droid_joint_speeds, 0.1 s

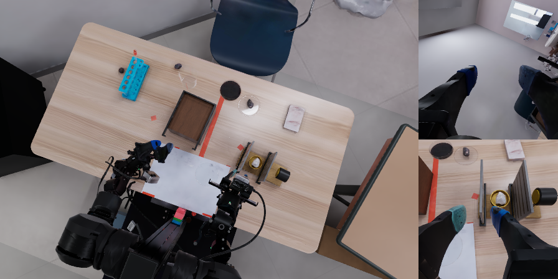R joints -23 14 -14 122 3 -25 -40, 274 -153 180, 81 -9 -58, -11 -99 0, 30. L joints 4 -14 1 60 34 33 -78, 280 107 234, 61 -61 50, 16 -52 -84, 50. Camera 216 -62 1137, 14 5 -99, 33 -94 0

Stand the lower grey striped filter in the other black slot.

done
